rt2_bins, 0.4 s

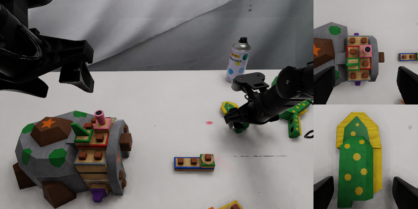R 428 -240 25, 40 10 -91, 23 -97 0, 71. L 283 140 281, 42 -15 -89, -7 -99 14, 75. Camera 27 -15 471, 73 4 -68, 0 -100 -5

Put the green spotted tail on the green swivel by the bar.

0 130 128 124 127 129 126 95 128 128 128 128 128 128 64
